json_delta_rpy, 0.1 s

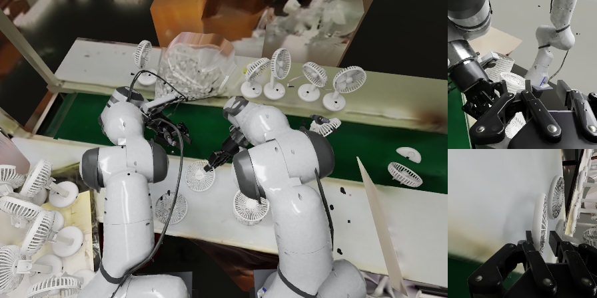R 467 47 48, -47 69 -55, -31 45 84, 33. L 507 131 201, -68 -73 5, -66 65 37, 45. Camera 26 -1 1052, 47 -1 -88, -3 -100 0

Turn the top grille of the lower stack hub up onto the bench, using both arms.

{"right": {"position": {"x": 4.3, "y": -6.2, "z": 0.2}, "rotation": {"roll": 0.0, "pitch": 0.1, "yaw": -0.1}, "grip": 0.38}}
